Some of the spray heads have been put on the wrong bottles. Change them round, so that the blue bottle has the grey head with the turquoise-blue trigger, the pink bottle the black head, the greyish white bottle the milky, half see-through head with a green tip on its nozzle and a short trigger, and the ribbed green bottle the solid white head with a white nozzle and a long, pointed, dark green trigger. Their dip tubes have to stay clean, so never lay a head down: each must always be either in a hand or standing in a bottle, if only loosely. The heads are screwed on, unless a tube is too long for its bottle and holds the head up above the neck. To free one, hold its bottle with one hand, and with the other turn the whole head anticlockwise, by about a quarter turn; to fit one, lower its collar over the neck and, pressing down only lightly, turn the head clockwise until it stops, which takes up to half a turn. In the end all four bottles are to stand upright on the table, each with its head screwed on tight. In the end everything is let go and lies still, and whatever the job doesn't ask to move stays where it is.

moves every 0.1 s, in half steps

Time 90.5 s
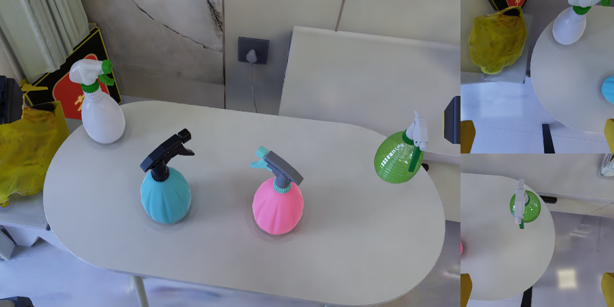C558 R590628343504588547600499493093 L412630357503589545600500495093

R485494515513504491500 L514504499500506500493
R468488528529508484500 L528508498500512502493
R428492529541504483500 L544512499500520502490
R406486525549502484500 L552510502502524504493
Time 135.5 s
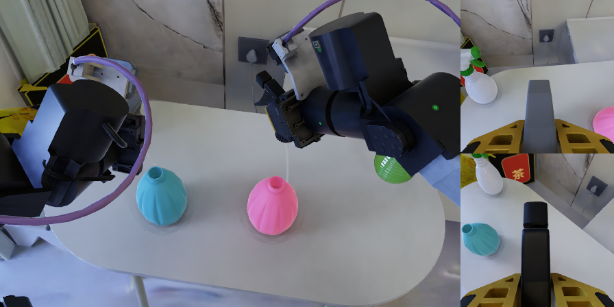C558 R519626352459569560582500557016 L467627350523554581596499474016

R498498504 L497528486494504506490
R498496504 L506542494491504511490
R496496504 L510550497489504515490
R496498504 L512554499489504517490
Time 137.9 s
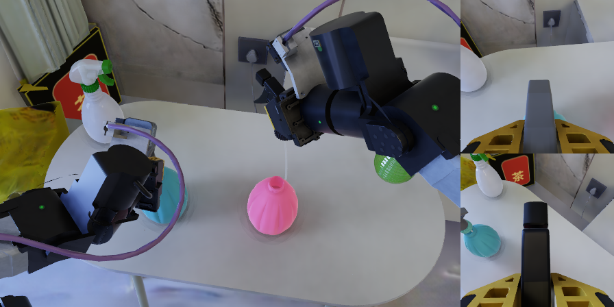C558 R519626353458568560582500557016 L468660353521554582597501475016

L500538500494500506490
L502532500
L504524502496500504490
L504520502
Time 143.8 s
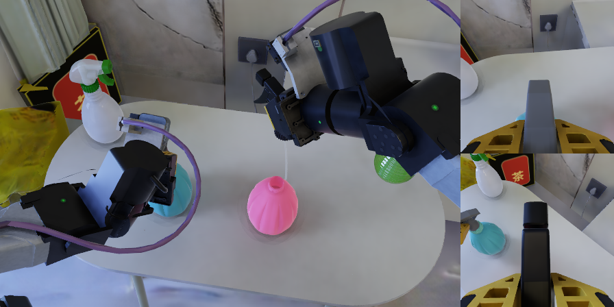C558 R519626353458568560582500557016 L472660357521552583597501475016

L483532481489502511490
L483532481491502511490
L483532481491502511490
L483532481491502511490
L483532481491502511490
L485532483491502511490
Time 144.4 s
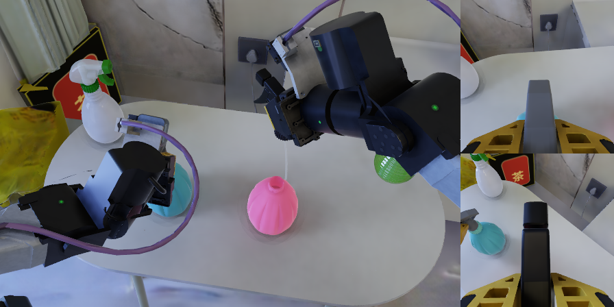C558 R519626353458568560582500557016 L472661356521552583597501475016

L487532485491502511490
L489532485491502511490
L487532485491502511490
L489532485491502511490
L489532485491502511490
L489530487491502511490
L489530487491502511490
L489530487491502511490
L489530487491502511490
L489530487491502511490
L489530487491502511490
L499512490489502515490
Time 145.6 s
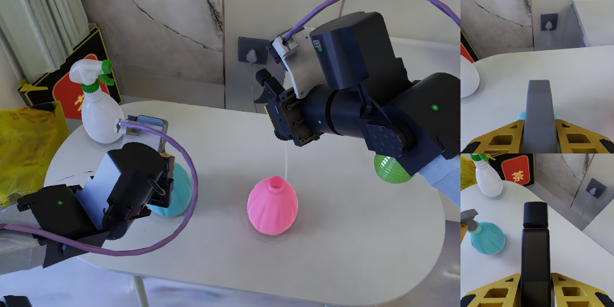C558 R519626353458568560582500557016 L471661355521553582597502475016

L512494493487504517490
L520484495491506513490
L532470498496508502490
L528484496500506498490
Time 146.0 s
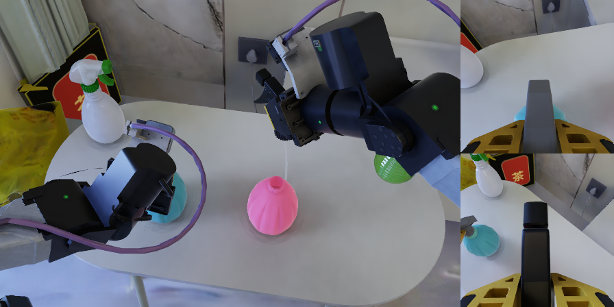C558 R519626353458568560582500557016 L471663353517560578595510472016

L528494498502506496490
L527498506503504492490
L525500510505502490490
L518504521507498487490
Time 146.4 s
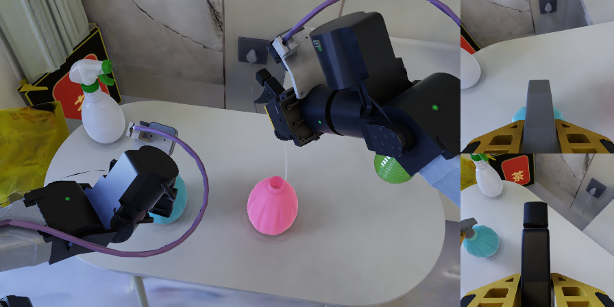C558 R519626353458568560582500557016 L472663352518559579595510471016

L512506527507494485490
L510506527507496485490
L508508525505496488490
L508510523503496490490
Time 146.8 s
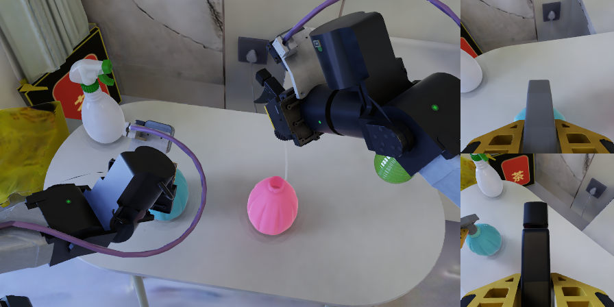C558 R519626353458568560582500557016 L472663355518556581596507474016

L508510521501496492490
L505510520501498492490
L503508518499498492490
L501508516500498494490
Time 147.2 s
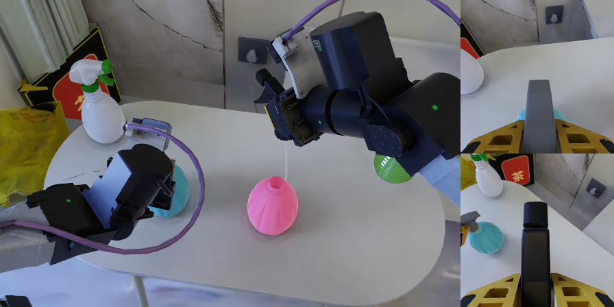C558 R519626353458568560582500557016 L471664356517555582597506476016

L501508514500498494490
L508506505498502496490
L514506495496506498490
L514506495496506500490
L510506497
L510506499
L510506499
L510506499
L510506499
L510506499
L510506499
R496498500 L504504500498502500529
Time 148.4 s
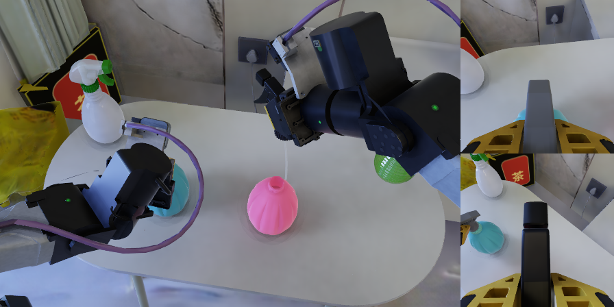C558 R519626353458568560582500557016 L471664356517555582597506476019

R494496500 L500500500500500500529
R488494501500498500490 L500500500500500500523
R482494501 L508488505
R480494501500496500490 L512468499509506491500
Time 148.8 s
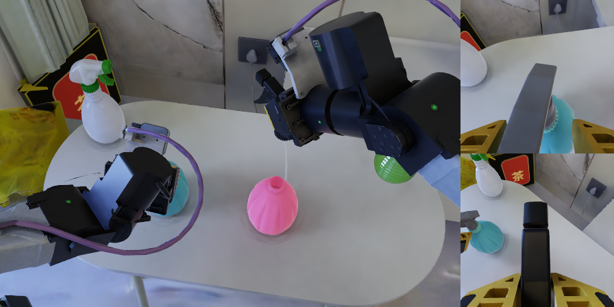C558 R519626353458568560582500557016 L469667355514558580597509476044

R480494501 L513454489515512489500
R480490499 L510430477523516484500
R480486499 L510406473528518478500
R482486501 L510396477530518476500
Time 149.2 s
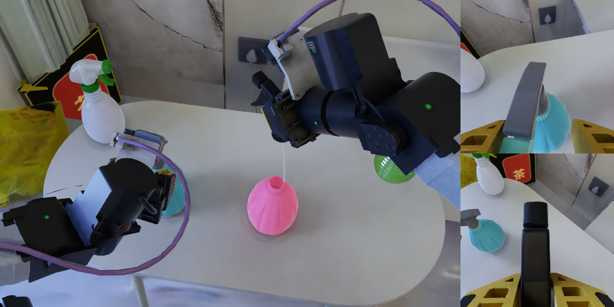C558 R518627353458569559582500557016 L469660350523551583595507469044

R484486503 L509398483530516478500
R484486503 L535408489533518484511
R484484503 L566410493539520487511
R486488503 L596418493543524487516
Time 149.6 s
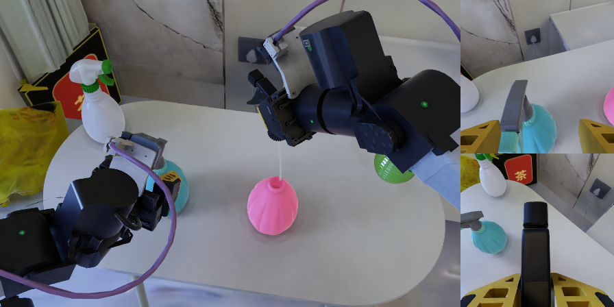C558 R516626353457568559581501558016 L474652345535542584590510457057

R490492503502502502490 L612420494545526485511
R490492505 L620436489543526479516
R490492505 L625444485540528473511
R490492505 L623462479535532461516
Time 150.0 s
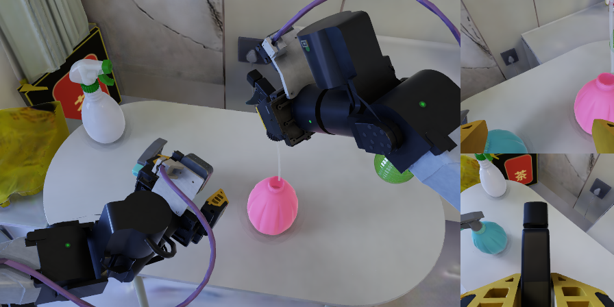C558 R516626353458569559582501558016 L491655341549533581580519443077

R488490505 L620472475529536452511
R490490505502504502490 L603484480522538442513
R494490506 L591484487517540437508
R496490506502504502490 L575490488513540433500
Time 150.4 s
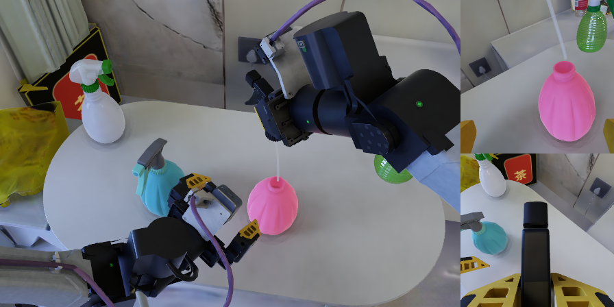C558 R516627353458569559582501557016 L503669337564527572571515431092

R498490506 L565490489509540433500
R500490506502504502490 L554496494504534440500
R501490508502506502490 L548498496500530444500
R505492508502506502490 L540484501500522452500
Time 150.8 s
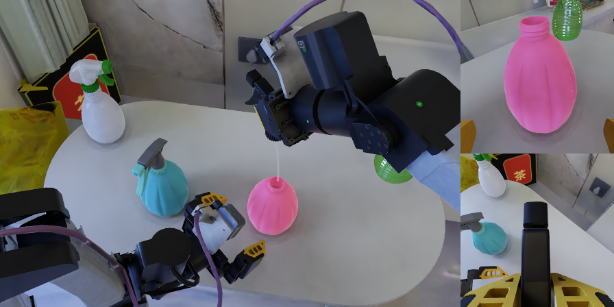C558 R516627353458569559582501557016 L508686336575526561561506421092

R505492508504506502490 L532478504501516462500
R505492508 L524454504503510466500
R502492506 L521448507506506469500
R500492504502500502490 L513456513506500477500
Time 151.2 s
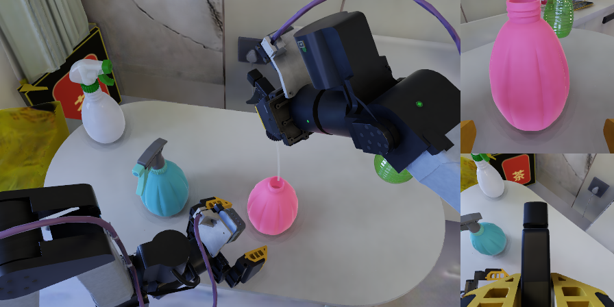C558 R516627354459569560583501556016 L509688335579525557558502419092

R498494502 L505470520505494484500
R498494500 L505472520505494486500
R496492500 L507470518505494486500
R498494502 L507470518505496484500
R498494502 L507472518505496486500
R498494502 L507470518505496486500
R498494500 L507470518505496484500
R498494502 L507472518505496486500
R498494502 L507472518505496486500
R498494502 L507470516505496484500
R498494502 L507470516505496484500
R498494502 L507472516505496486500
R498494502 L507470516505496486500
R498494500 L507472516505496486500
R498494500 L507470516505496486500
R498494500 L507470516505496484500
R498494502 L507472516505496486500
R498494502 L507470516505496486500
R498494502 L507470516505496486500
R498494500 L507470516505496486500
R498494500 L507472516505496486500
R498494502 L507470516505496484500
R500494502 L507472516505496486500
R500494502 L509470515505496486500
R498494502 L509470513505496484500
R498494500 L509470513505496484500
R494500504500498500490 L509470513505496484500
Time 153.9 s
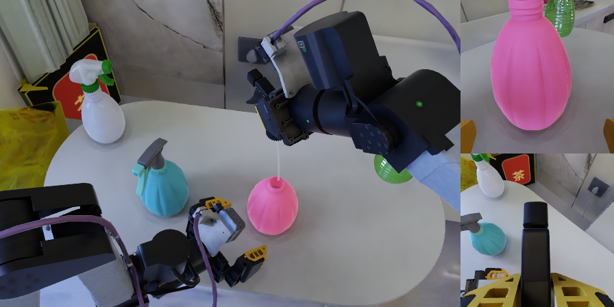C558 R516627354459569560583501556016 L509689336578525557558502419092

R489506511 L509468515505496484500
R489516513496498496490 L509466515507496483500
R487524515494500496490 L509466513507496483500
R489536515491500493490 L511464513507498483500
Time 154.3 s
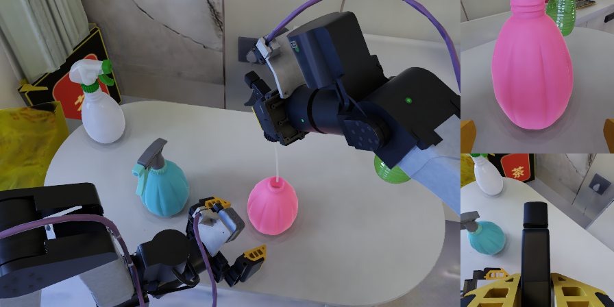C558 R515629355460571558583501556016 L509689336578525557559502419092

R491542511491500493490 L511464511507498483500
R489544511491498493490 L511464511507498483500
R487550511491498493490 L511464511507498483500
R486538507502498502490 L511464511505498484500
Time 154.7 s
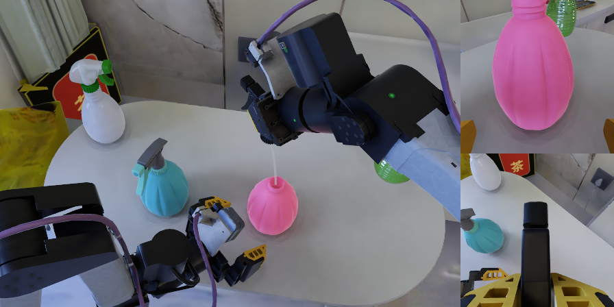C558 R514633357461573557583501556016 L509689336578525557559502419092

R488526503513498509490 L511464511505498484500
R493526492515498513490 L511466511505498484500
R497512486519498515490 L511466511505498484500
R499508482521498518490 L511466511505498484500
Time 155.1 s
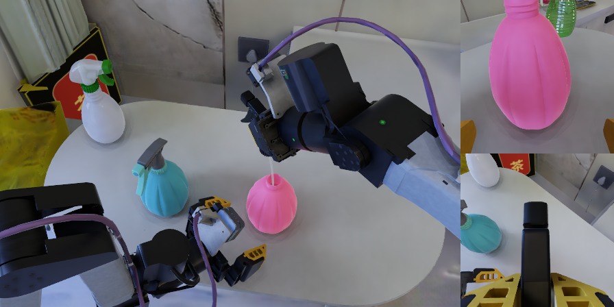C558 R514641355459570559583501556016 L509689336578525557559502419092

R501518482519498517490 L511466511505498484500
R507534479515498513490 L511466511507498483500
R510542479513500511490 L511468509505498486500
R519542485509502507490 L508472505505498490500
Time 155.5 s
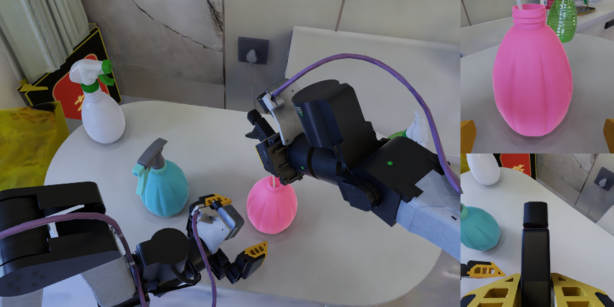C558 R517649352457566562583501556016 L509687337578522558559501420092

R527538492506504504490 L506476506503500492500
R522528498506504504490 L506478506503500492500
R516528499506502502490 L506478504503500492500
R510530499504500500490 L508476503503500492500
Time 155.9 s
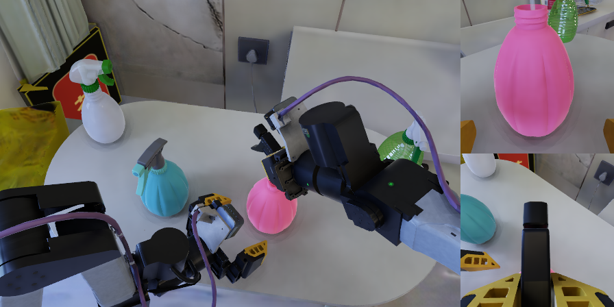C558 R519655350457565563583501556016 L509687337578522558560501420092

R506532502502500500490 L508476501503500492500
R502530506500500498490 L508478501503500492500
R501530508 L508478501503500492500
R497522512 L508478501503500492500
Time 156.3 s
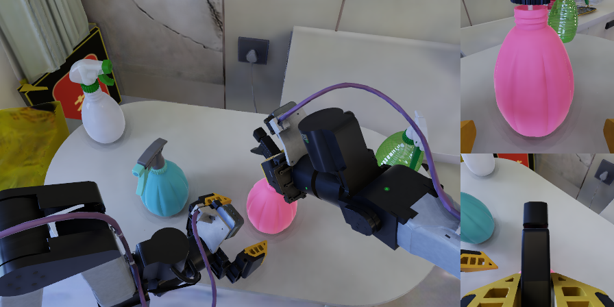C558 R519658351457564563583501556016 L509687337578522558560501420092

R497520514 L508478501503500492500
R495514514500500498490 L508478501503500492500
R495510516 L506478502503500492500
R498518500496498494490 L504482502504500494500
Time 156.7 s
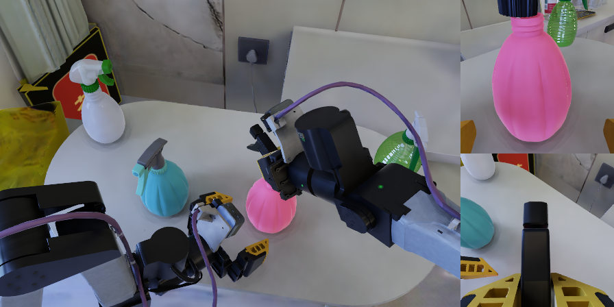C558 R517658352456563564583501556016 L510686338579520559560500420092

R499528482489496491490 L502488502
R501528480489496491490 L502490502
R505528484489496491490 L502492500
R505528484489496491490 L502492500
R505528484489498491490 L502492500
R507528483489498491490 L502494500
R507528483489498491490 L502494500
R505528484489498491490 L502494500
R505528484489498491490 L502494500
R505528484489498491490 L502494500
R505528484489496491490 L500494500
R505528484489496491490 L500494502
R505528484489498491490 L500494500
R507528483489498491490 L502494500
R507528485489498491490 L502494500
R505528484489498491490 L500494500
R505528484489498491490 L500494500
R505528484489498491490 L500494500
R505528486489498491490 L502494500
R507528485489498491490 L500494500
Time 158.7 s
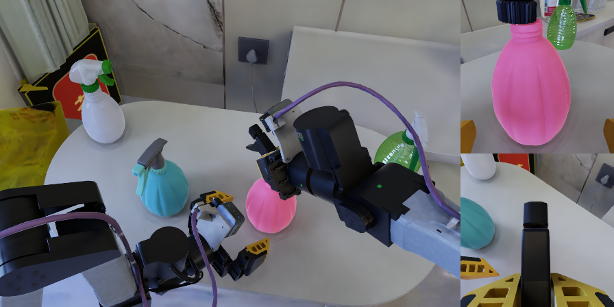C558 R517658352456563564583501556016 L510685338579519559560500420092

R507526485489498493490 L500494500
R507526485489498493490 L500494500
R507526487491498493490 L500494500
R507528487491498491490 L500494500
R507526487491498491490 L500494500
R507526487491498493490 L500494500
R503512486487498489490 L502494500
R501498484483498487490 L500496500
R506496475485496489490 L500496500
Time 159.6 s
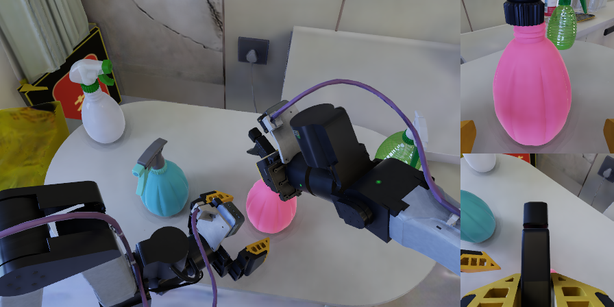C558 R517658351458568560582501557016 L510685338579519559560500420092

R512496471492498495490 L500496500
R514498475498498498490 L500496500
R512496477502498502490 L500496500
R507502487504498504490 L500496500
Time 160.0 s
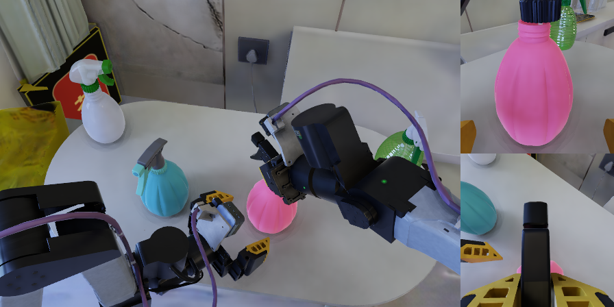C558 R519658348459569559582501557016 L510685338579519559560500420092

R502512496506500504490
R494516506506500504490
R491524511
R491524513
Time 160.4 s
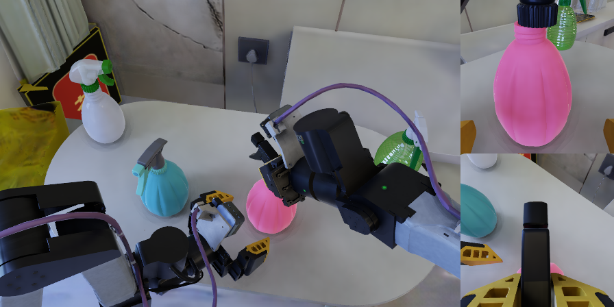C558 R518658349457567561582501557016 L510685338579519559560500420092

R489524515502500502490
R489518517502500502490
R489514517502500502490
R491512517
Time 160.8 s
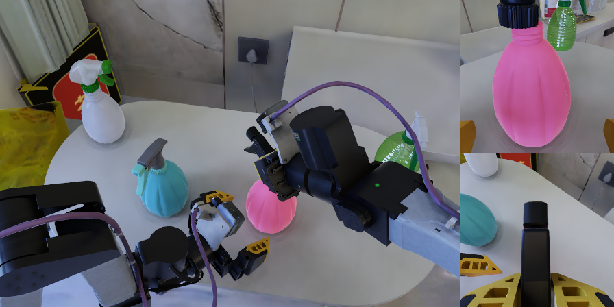C558 R516658352456564563582501557016 L510685338579518559560500420092

R491510517
R495512514
R497514514
R508522499494502494490
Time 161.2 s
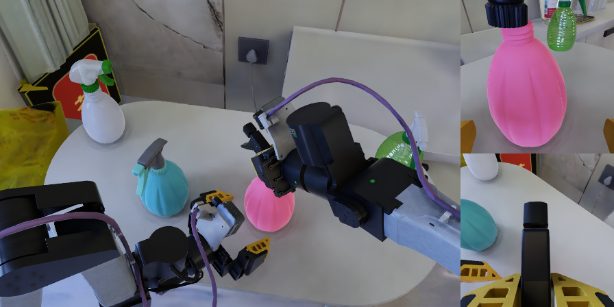C558 R515658353455564563582501557016 L510685338579518559560500420092

R519532487491502493490
R519532487491502493490
R519532487491502493490
R517532485491502493490
R517532485491502493490
R519532487491502493490
R519532487491502493490
R519532487491502493490
R519532487491502493490
R519532487491502493490
R519532487491502493490
R515530487491500493490
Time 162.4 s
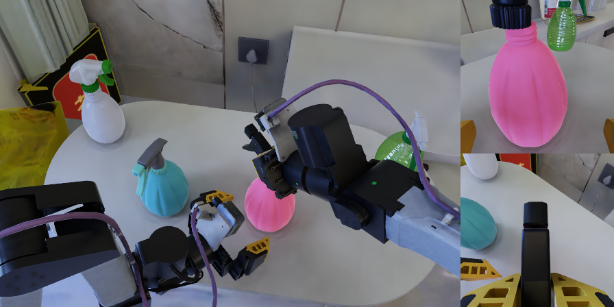C558 R516658352456564563582501557016 L510685338579518559560500420092

R511528489491500493490
R507528491492500495490
R507528491492500495490
R510512497487502491490
R512496503485504489490
R520488505487506491490
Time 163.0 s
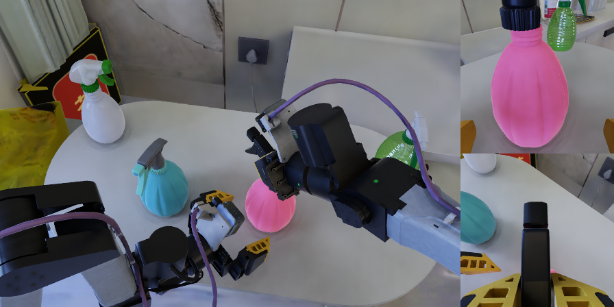C558 R517659351458568561583501556016 L510685338579518559560500420092

R525482506496506496490
R523482510502506502490
R513476519508506505490
R504478522513504509490
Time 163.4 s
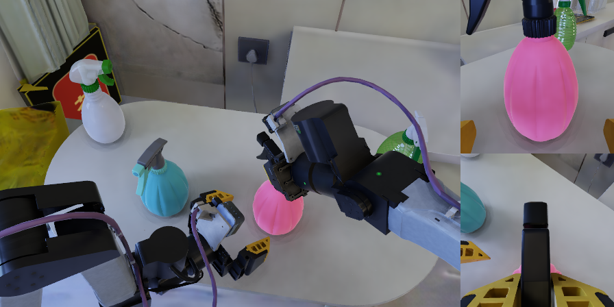C558 R521661351463572558584500554016 L510685338579518559560500420092

R496482522515502511490
R481492517513498509490
R469502512511494507490
R469504510508494505490
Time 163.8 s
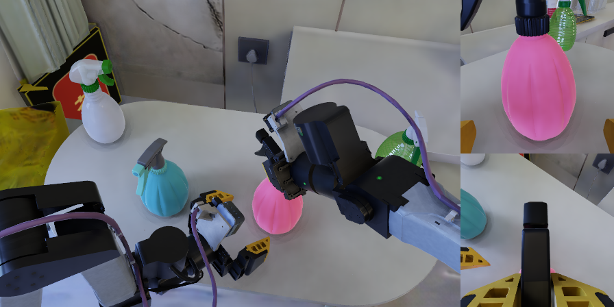C558 R520661352461569561584501554016 L510685338579518559560500420092

R471508508506494506490
R471510508504494504490
R471510508504494504490
R469502508504494504490
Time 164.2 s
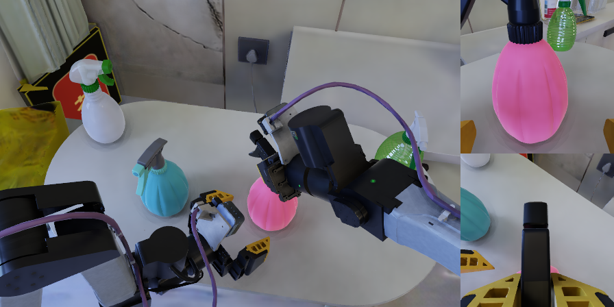C558 R518662352459568561583500555016 L510685338579518559560500420092

R469490510506494506490
R467486508506494506490
R465484509506492506490
R482492505502496504490
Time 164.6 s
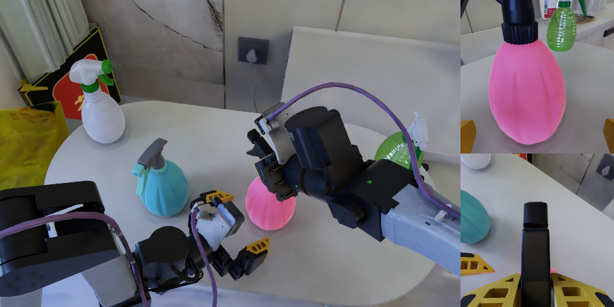C558 R517661353459567562583500555016 L510685338579518559560500420092

R500500502498500500490
hold
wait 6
R496500500
R496500500
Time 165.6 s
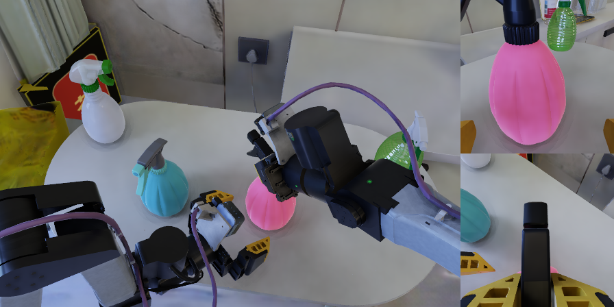C558 R517662352459568562583500555016 L510685338579518559560500420092

R496498502
R496498502
R494498502
R494498500
R494498502
R494498502
R494498502
R494498502
R496498502
R496498502
R496498502
R494498502
R494498502
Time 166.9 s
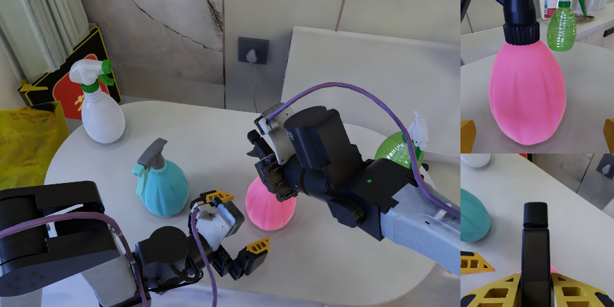C558 R517662352459568561583500555016 L510685338579518559560500420092

R496498502
R496498500
R496498500
R496498500 L503496516502496498500
R496498500 L506490532504492496500
R496498500 L511490535504492496500
R496498500 L520492531504494496500
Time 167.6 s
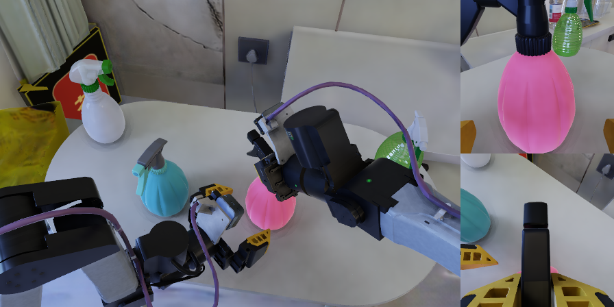C558 R517662352459568561583500555016 L510683341578516561562499421092

R496498502 L532500532504496498500
R496498500 L541510537504496500500
R496498500 L547522543504496502500
R496498500 L545532541502496504500
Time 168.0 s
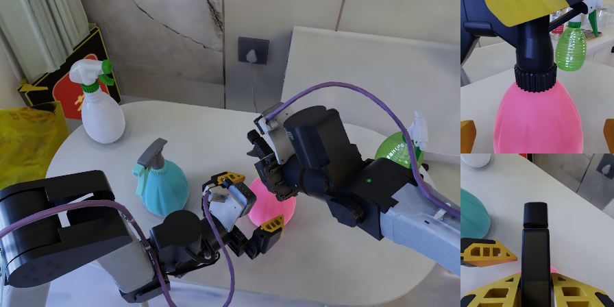C558 R517662352459568561583500555016 L517680346577510563563499423092

R496498500 L541540535
R496498500 L536544531
R496498502 L528548526498498506500
L524552522496498506500
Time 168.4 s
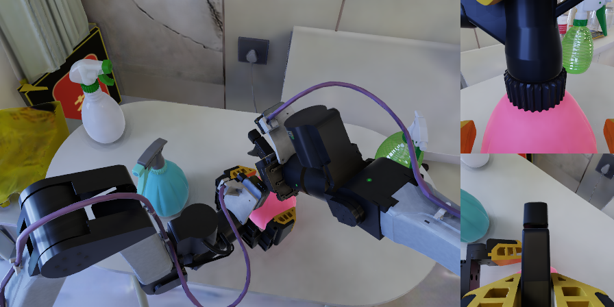C558 R517662353460568561583499555016 L521683350576510564564500423092

R496498500 L517548517496498506500
R496498498 L517544517496498506500
R496498500 L511534513496498504500
R496498500 L507532510496498506500
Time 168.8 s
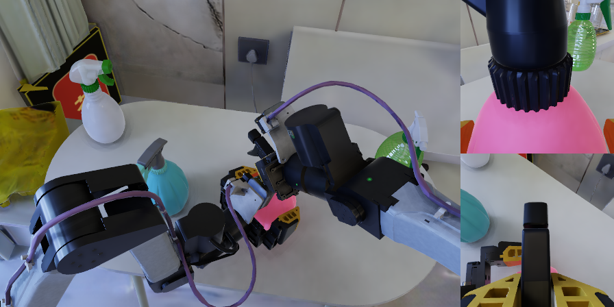C558 R517662353459568561583500555016 L523686352576510564564500424092

R496498500 L500534504494498506500
R496498500 L496538500494498506500
R496498500 L498538500494500506500
R496498500 L498536500494500506500
R496498500 L498536500494500506500
L498538500494498506500
L498538500494498506500
L498538500494498506500
L498538500494500506500
L498536500494500506500
L498538500494500506500
L498538500494498506500
L496538500494498506500
L498536500494500506500
L498536500494500506500
L498536500494500506500
L498536500494498506500
L496536500494498506500
L498536500494498506500
L498536500494500506500
L498536500494500506500
L498536500494500506500
L498536500494498506500
L498536500494498506500
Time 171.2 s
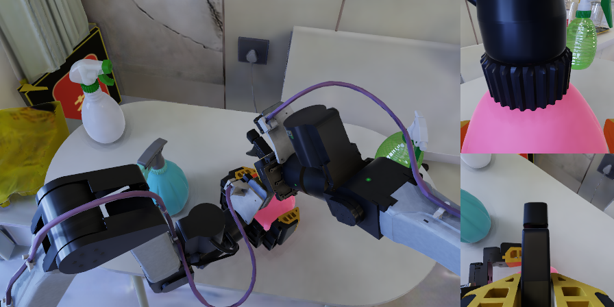C558 R517662353459568561583500556016 L523687352576511564564500424092

L498532500494500506500
L498524500496500504500
L498524500496500504500
L496508498498500502500
L494492494500500500500
L492506499498498502500
